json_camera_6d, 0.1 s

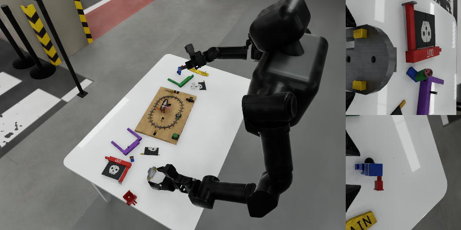R 80 -352 1565, -39 0 92, 83 -43 35, 37. L -108 322 1112, -77 0 64, 47 -68 56, 76. Camera 1082, 0 -63 -78
{"right": {"position": [0.080, -0.352, 1.565], "rotation": [-0.399, -0.901, -0.173, 0.828, -0.435, 0.354], "gripper": 0.037}, "left": {"position": [-0.108, 0.322, 1.112], "rotation": [-0.440, -0.729, -0.524, 0.470, -0.684, 0.558], "gripper": 0.076}}

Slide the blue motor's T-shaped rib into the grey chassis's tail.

{"right": {"position": [0.079, -0.353, 1.566], "rotation": [-0.397, -0.901, -0.174, 0.829, -0.433, 0.354], "gripper": 0.037}, "left": {"position": [-0.108, 0.322, 1.112], "rotation": [-0.439, -0.729, -0.524, 0.469, -0.684, 0.558], "gripper": 0.035}}
